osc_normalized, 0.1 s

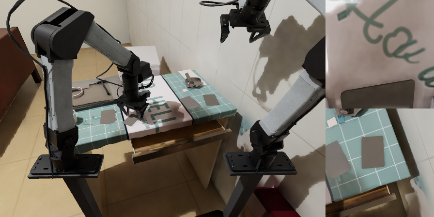R 275 -251 329, 50 1 -87, 1 -100 -1, 98. L 252 124 13, 0 0 -100, -47 -88 0, 68. Camera -353 16 521, 79 -2 -62, -2 -100 1

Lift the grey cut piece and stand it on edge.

[0.025, 0.058, -0.041, 0.104, 0.025, 0.033, -0.91, -0.001, -0.001, 0.004, 0.000, 0.000, 0.004, -0.27]
